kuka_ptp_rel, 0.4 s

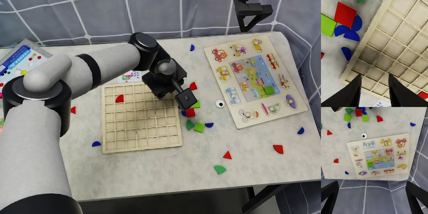R joints -95 44 -76 -88 13 37 -83, 483 -175 334, -1 -1 -100, 100 -3 -1, 89. L joints -69 8 -88 -62 -16 -12 -60, 467 -15 56, 0 0 -100, -48 88 0, 35. Camera 19 56 837, 46 -6 -89, -13 -99 0

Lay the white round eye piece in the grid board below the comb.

L: PTP_REL {A1 0.79, A2 -4.48, A3 0.27, A4 -3.22, A5 7.81, A6 22.37, A7 -1.91}
L: GRIP(36.5)
